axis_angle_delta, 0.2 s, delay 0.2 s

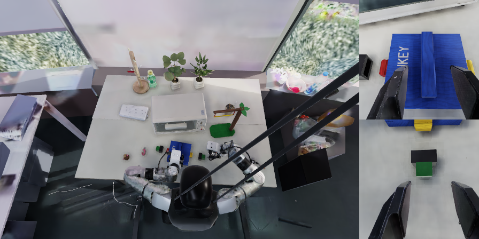R 270 -97 74, 6 57 -82, 99 -14 -3, 40. L 255 81 84, 80 -11 -58, -13 -99 -1, 41. Camera -84 47 1137, 47 3 -88, 5 -100 -1

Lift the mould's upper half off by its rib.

right position: 0.0 0.0 0.0; rotation: 0.18 -0.56 0.81 0.1; gripper: 4.0
left position: 1.8 -0.3 -2.7; rotation: -0.76 0.06 -0.65 0.2; gripper: 4.2
